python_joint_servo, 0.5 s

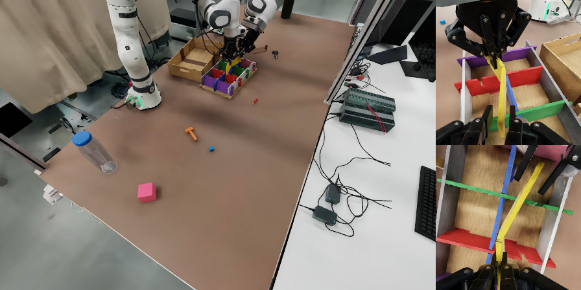R joints 48 11 2 -127 -1 138 -49, 345 -106 145, 0 0 -100, 98 18 0, 7. L joints -17 23 -28 -122 -70 142 126, 366 5 152, -25 -73 -64, -94 33 -1, 26. Camera 852 -1152 858, -30 50 -81, 88 48 -2
right.servo_j([0.844, 0.186, 0.031, -2.219, -0.016, 2.401, -0.856])
right.gripper.move(0.007)
left.servo_j([-0.301, 0.405, -0.495, -2.127, -1.216, 2.481, 2.202])
left.gripper.move(0.026)

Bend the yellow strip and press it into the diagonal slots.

right.gripper.move(0.000)
left.servo_j([-0.301, 0.401, -0.495, -2.132, -1.217, 2.481, 2.202])
left.gripper.move(0.000)
